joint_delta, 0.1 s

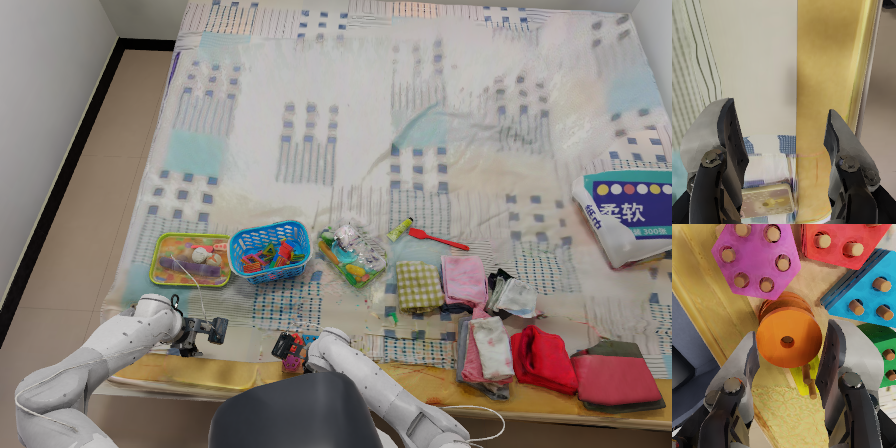R joints -75 -79 39 -76 -75 -16 67, 335 17 65, 12 25 -96, 89 -45 0, 42. L joints 31 -42 15 -68 76 -46 3, 385 319 131, -4 -27 -96, -99 14 0, 56. Camera 55 -38 1428, 47 -3 -88, -6 -100 0

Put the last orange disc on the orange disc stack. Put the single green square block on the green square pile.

R501498500508499500497493 L500500500500500500500501
